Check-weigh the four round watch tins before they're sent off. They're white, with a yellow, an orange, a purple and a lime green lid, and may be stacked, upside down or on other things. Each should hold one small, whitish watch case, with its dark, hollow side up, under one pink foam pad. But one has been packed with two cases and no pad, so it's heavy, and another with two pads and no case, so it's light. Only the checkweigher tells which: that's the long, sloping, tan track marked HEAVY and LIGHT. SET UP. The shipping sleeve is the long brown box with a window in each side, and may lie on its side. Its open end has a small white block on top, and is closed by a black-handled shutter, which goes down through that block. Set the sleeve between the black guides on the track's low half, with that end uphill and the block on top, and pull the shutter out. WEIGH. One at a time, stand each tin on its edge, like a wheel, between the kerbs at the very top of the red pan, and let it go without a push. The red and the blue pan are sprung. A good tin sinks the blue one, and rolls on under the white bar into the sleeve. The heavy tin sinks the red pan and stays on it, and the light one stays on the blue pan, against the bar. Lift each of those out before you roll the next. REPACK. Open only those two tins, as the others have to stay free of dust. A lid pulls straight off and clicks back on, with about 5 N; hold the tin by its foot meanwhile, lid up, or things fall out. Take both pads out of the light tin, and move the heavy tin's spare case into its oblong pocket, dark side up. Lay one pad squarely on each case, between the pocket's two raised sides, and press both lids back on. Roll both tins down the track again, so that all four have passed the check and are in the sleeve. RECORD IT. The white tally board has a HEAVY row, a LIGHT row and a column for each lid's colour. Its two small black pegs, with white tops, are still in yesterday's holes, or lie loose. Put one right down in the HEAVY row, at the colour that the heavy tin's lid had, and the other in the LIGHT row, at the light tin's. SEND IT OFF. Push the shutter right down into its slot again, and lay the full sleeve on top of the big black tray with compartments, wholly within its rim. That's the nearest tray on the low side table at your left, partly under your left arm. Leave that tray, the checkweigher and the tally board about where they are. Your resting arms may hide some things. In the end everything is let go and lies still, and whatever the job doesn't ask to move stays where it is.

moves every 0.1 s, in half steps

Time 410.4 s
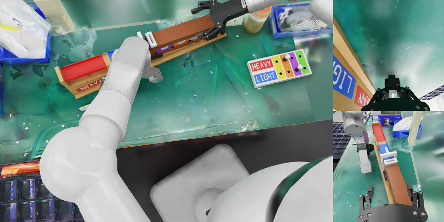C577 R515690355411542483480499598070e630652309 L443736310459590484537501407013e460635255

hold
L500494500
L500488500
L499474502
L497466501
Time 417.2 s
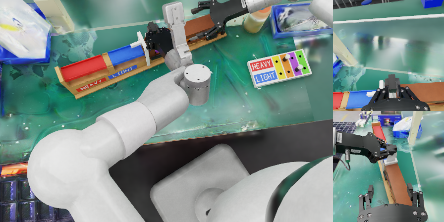C577 R515690355411542483480499598070e630652309 L482693352457543579590514541014e457629254

L498536496
L498530496
L497526498
L498526499
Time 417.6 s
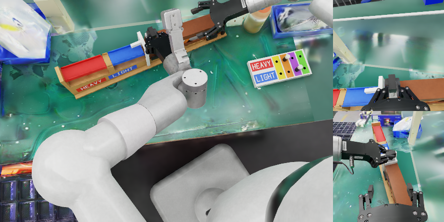C577 R515690355411542483480499598070e630652309 L482699352457543579590515541014e458632254

L498522499
L499516497
L499514497
L499516497
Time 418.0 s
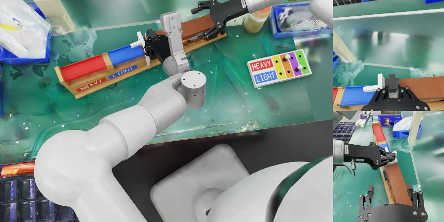C577 R515690355411542483480499598070e630652309 L481702351457543579590515541014e458634254

L499518497
L498516499
L500512500
L501506498
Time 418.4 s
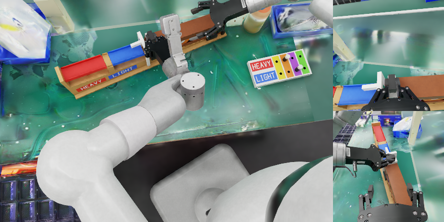C577 R515690355411542483480499598070e630652309 L481704351457543579590515541014e458635254

hold
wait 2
R501512513502496494500 L501504498
R505526525503490488500 L500506500
R504528531504488486500 L500506500498498499514
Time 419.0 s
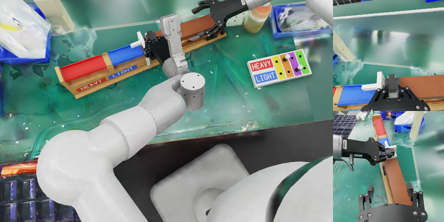C577 R516694358415548479476499597070e626653311 L481704351457543579590514541014e458635254

R502524530504488486500 L501506498498498499510
R500524529504488486500 L504496493498500499508
R500526529506488487500 L507482490
R498530525506488487500 L510464485
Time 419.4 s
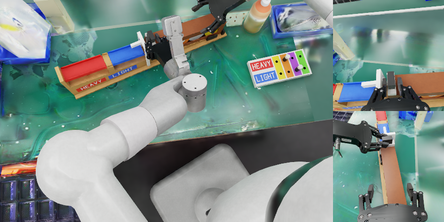C577 R518701363422557474467499594070e616652316 L482703349457544579590515541023e457634253

R499532523504488486500 L512454482
R496534517504488486500 L514456475498514499500
R494534513504488486500 L511462472494530498500
R492520505503492492500e467482514 L500466464491536499540
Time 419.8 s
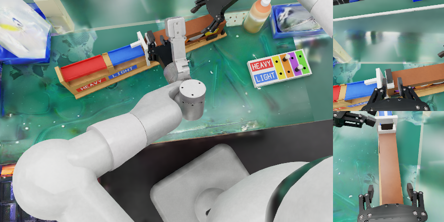C577 R518708366431565469460500591070e607652319 L486696344469547583595515527029e451626248

R492504502e487480508 L496472459491536499540
R501498506 L492480454492536497533
R502498504 L490484453492536497514e439474417
L486488452489534498500e444480413
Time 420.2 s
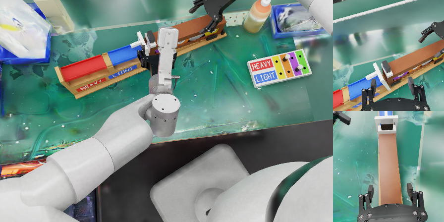C577 R517708366431566469459500591070e605649320 L486693335494554584599514498067e439619233

L486490452491534496500
L485490454492536497500
Re499484504 L481494452491534499500
Re501482506 L483496453491534499500
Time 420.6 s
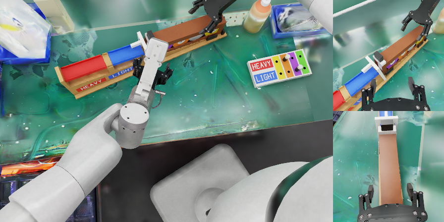C577 R517708366431566469459500591070e606649320 L485692325518559579595511470068e432615217

R502498504 L485496454492534497500
L482500455492534497500e483504439
L478502457491534499500e486510448
L484500477494518498500
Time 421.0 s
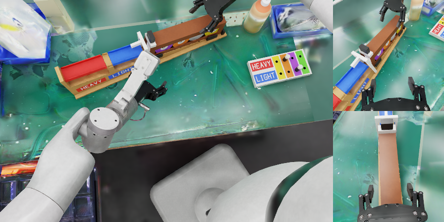C577 R517708366431566469459500591070e606647321 L483693315537564568585507447068e429614207

L488502482497514498500
L495506475495522497500
Re499482504 L486510477494520498500
Re499482504 L488504490497510501500e495514490
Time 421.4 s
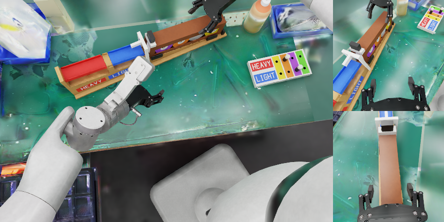C577 R517708366431565469459500591070e605646321 L482695310547566559577503436068e428615205

R505500503 L492506495499508502500e494518494
L499510494498510499500
R501504498 L498512496497510498500
L498512496497512498500
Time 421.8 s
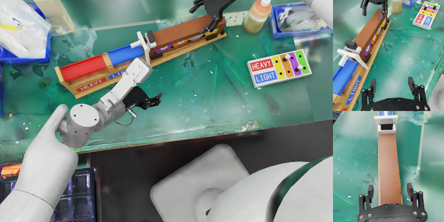C577 R517708366431566469459500591070e605645321 L482696309551566555572502430068e428617205

L497512493498512499500
L497514493497510501500
Re498484503 L498510496497506501500
Re498484503 L498504499e499510502
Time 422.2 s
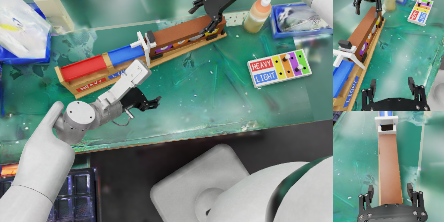C577 R517708366431566469459500591070e605644321 L481699308554567550567501426068e428617207

Le497510498
hold
hold
hold
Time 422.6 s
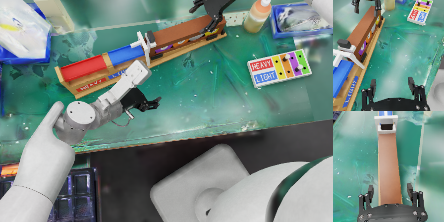C577 R517708366431566469459500591070e605644322 L482699308555567550567501426068e428618207

hold
hold
hold
hold
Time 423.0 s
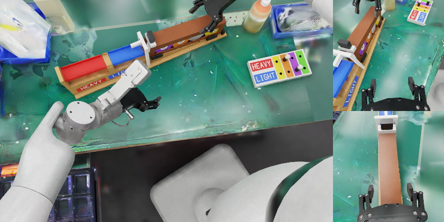C577 R517708366431566469459500591070e605643322 L481699308555567550567501426068e428618207

hold
R500512500
R501526503
R498534499
R497532493
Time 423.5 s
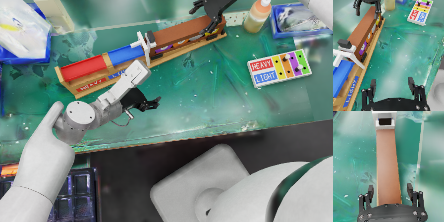C577 R517712367431566470459499591070e603645322 L481699308555567550567501426068e428618207

R495526492
R496522495
R498520496
R498520496
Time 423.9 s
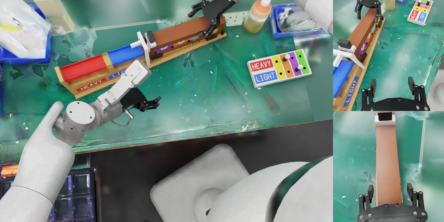C577 R517715367431566470459499591070e602647321 L481699308555567550567501426068e428618207

R499516494
R499514494e489496502
R498514496e489496502
R498508499501498498460
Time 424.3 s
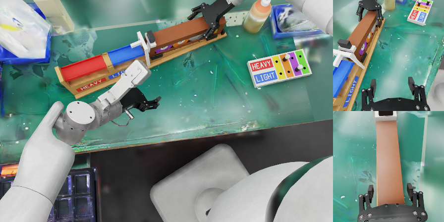C577 R517718366431566469459500591064e600647322 L481699308555567550567501426068e428618207

R497502498500498500460
R498500499500498500468
R500502500500500500480
R498502499500500500480
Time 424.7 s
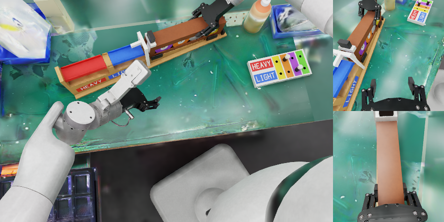C577 R516718366431566469458500591047e600647322 L481699308555567550567501426068e428618207

R498500499500500500480
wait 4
R502490501
R504478501
R506458502
R509442504
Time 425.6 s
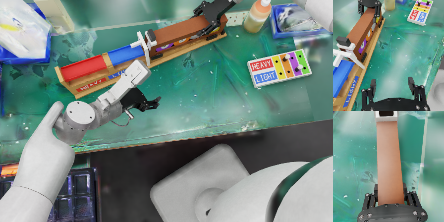C577 R517714366432566469459500591047e602645322 L481699308555567550567501426068e428618207

R505458503
R502480504
R500494500
R500494500
R500494500
R500494500
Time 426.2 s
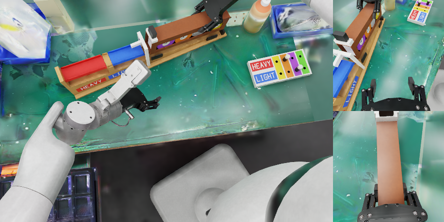C577 R518711366432566469458500591047e604643322 L481699308555567550567501426068e428618207

R499496502
hold
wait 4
R510498480500498500490
R521496461501496498490
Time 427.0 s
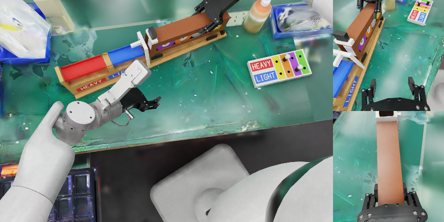C577 R518710364432566468457500590047e606642321 L481699308555567550567501426068e428618207

R532504444503492495490
R530510436504488493490
R522510445502488494490
R505512446502490497490
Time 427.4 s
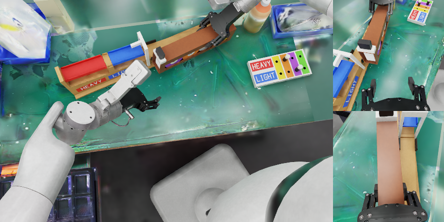C577 R523711353437569465451499587047e615640320 L481699308555567550567501426068e428618207

R490518439503488495490
R488516445502488494490
R477512451503488495490
R464512450503488495490
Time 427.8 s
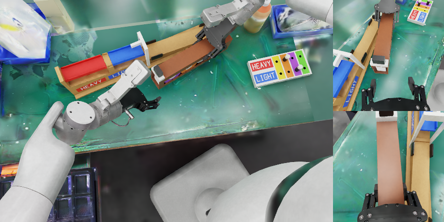C577 R519714343442572462444499583047e616639319 L481699308555567550567501426068e428618207

R464512450502488497490
R460512452503488495490
R454512450504486493490
R456508454503486495490
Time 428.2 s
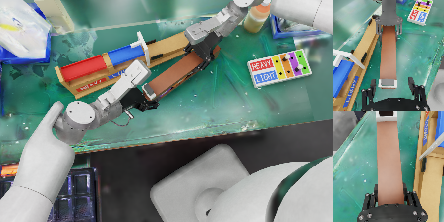C577 R511716333448575459437499578047e610639321 L481699308555567550567501426068e428618207

R458508458502490497490
R459510461502494497490
R461510460501492498490
R473508473501494498490
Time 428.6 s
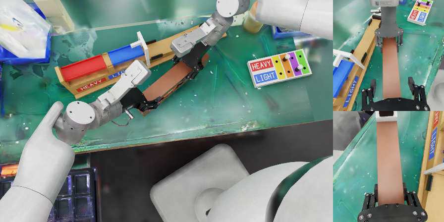C577 R503717326451576457434499575047e605640322 L481699308555567550567501426068e428618207

R478508479
R482508481
R484506480
R487506484
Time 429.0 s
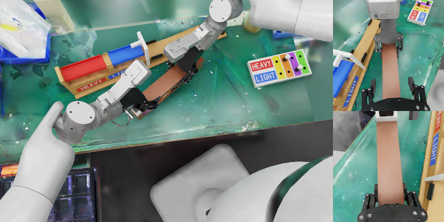C577 R499718324451576458434499575047e602640323 L481699308555567550567501426068e428618207

R488506485
R488506485
R488506485
R488504485
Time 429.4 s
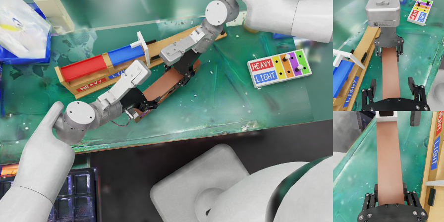C577 R497718322451576458434499575047e600641323 L481699308555567550567501426068e428618207

R493504488
R497504493
R499504497
R499502497
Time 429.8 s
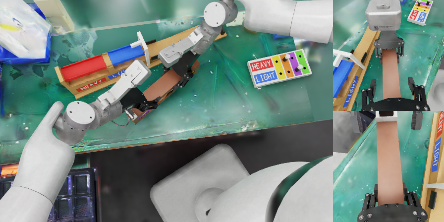C577 R496718321451576457433499575047e600641323 L481699308555567550567501426068e428618207

hold
R502504497
R501502498
hold
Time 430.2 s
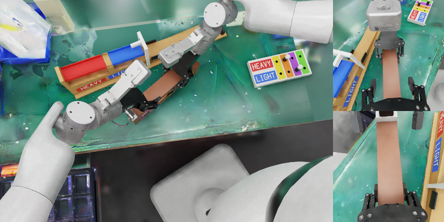C577 R496719321451576457433500575047e600641323 L481699308555567550567501426068e428619207

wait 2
L504514505
L507530507500502500500
L514550512
L514558512
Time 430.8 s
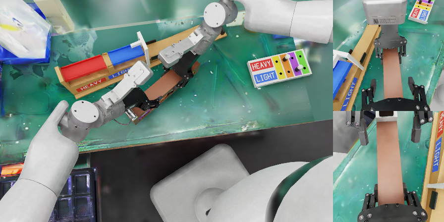C577 R496719321452576457433500575047e600641323 L483705310555567550567501426068e428621210

L514554507
L513544506e502532518
L510536507e501530513
L510528507
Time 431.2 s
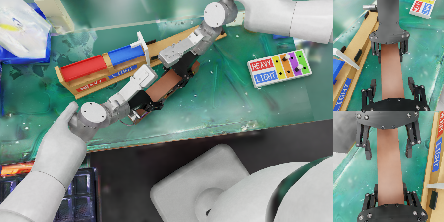C577 R496719321452576457433500575047e600641323 L485714311555567550567500426068e429627214

L507522507
L506516506
L505514503
L507514504
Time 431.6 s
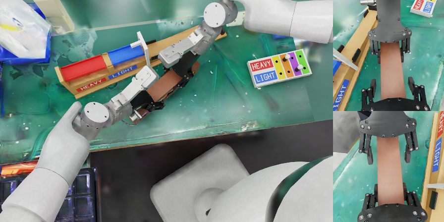C577 R496719321452576457433500575047e600641323 L486717312555567550567500426068e429629216

L505512503
L505512503
L505512503
L503508502500500500460
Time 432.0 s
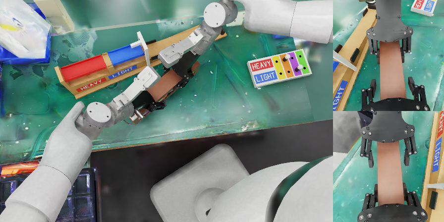C577 R496719321452576457433500575047e600641323 L486719312555567550567500426062e430630217

L502504501500500500460
L502500501500500500470
L502500501500500500480
L502500501500500500480
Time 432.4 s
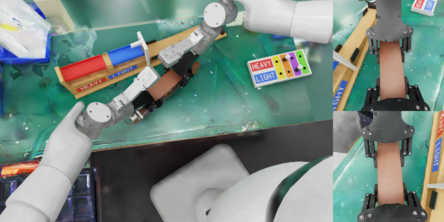C577 R496719321452576457433500575047e600641323 L486719312555567550567500426047e430630218

L502500501500500500480
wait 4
R498500499500500500519
R498500499500500500519
R500500500500500500516
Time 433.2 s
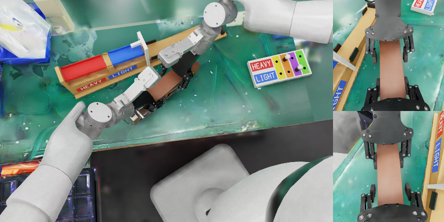C577 R496718321451576457433500575064e600641323 L486720312555567549567500426047e430630218

hold
hold
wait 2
R505484503
R509468508
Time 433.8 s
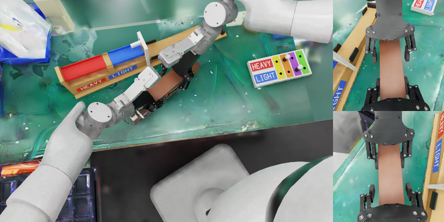C577 R497717320452576457433500574065e601640323 L486720312555567549567500426047e430630218

R513448516
R516438520
R531440525501510503500 L487496491
R544446528499518504500 L473494480
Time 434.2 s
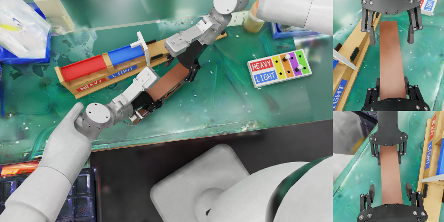C577 R502706324450576458436500577065e607636322 L485719311555567550567500426047e429630216

R538464525498516503500 L473498480
R541472525498516503505 L465498470502490501490
R553476525498518503505 L452494459502482501490
R552480527498516503500 L450494463499482502490
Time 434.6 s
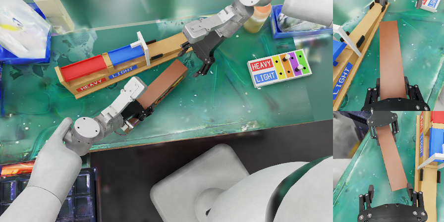C577 R511701328443574463445500583069e619634319 L477718305551567554573501431047e427629206

R548482525498516503500 L452494464499484502490
R548484522501516503500 L446494458502484501490e493506424
R553484525501516503500 L437494454502482501490e495510416
R537488517499510502500 L460496469500486500490
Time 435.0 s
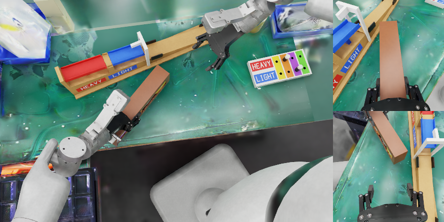C577 R520698332439572468453499588070e629633314 L466717297544567560580501440047e426629192

R536490519498512503500 L462496470500488500490
R543488518498514503500 L452494464500486500490
R556488524498518503500 L439494455499482502490
R538492515499512502500 L463496469499488502490
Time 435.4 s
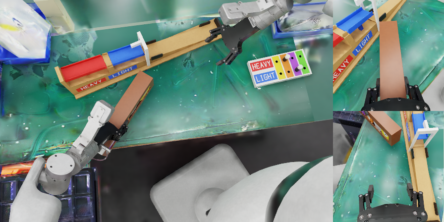C577 R528695336434570473462500592070e636632309 L457716290537567564586502449047e427629181

R516498508 L462496470500488500490
L451494461502486501490
L438494452502482501490
L463496469500488500490
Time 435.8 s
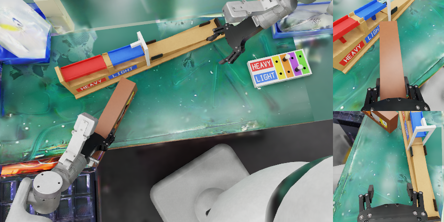C577 R529695336434570474463500593070e637632308 L447714283530567568591502458047e430629170

L463498469499488502490
L455496459499486502490
L442496450500482500490
L464498467500488500490
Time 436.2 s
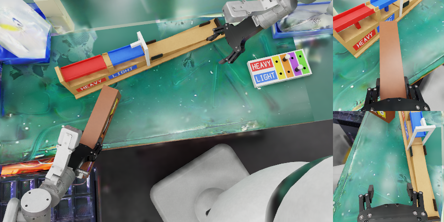C577 R529695336434570474463500593070e637632308 L438714276522567571595503468047e434630161

L465500465500488500490
L459498457500486500490
L447498446500482500490
L465496465502488501490
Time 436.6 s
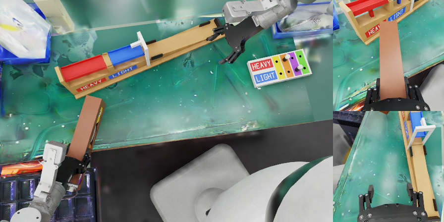C577 R529695336434570474463500593070e637632308 L429713267515567573597503477047e439632152

L466498464501488503490
L460498455501484503490
L451500444500480500490e532490461
L469498463500488500490e518486480
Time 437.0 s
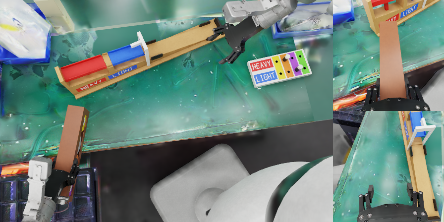C577 R529695336434570474463500593070e637632308 L422712259507566575599504488047e444632145

L471506457497490501490
L464506445500484500490
L455506437500482500490
L471506457500488500490
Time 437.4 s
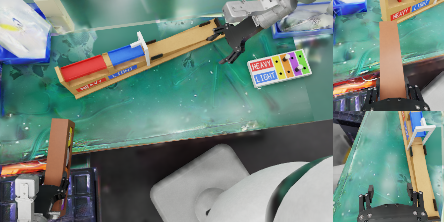C577 R529695336434570474463500593070e637632308 L414713249499566575600504498047e450631140

L474506456499488502490
L470506444499484502490
L461508432500482500490
L475508455500488500490
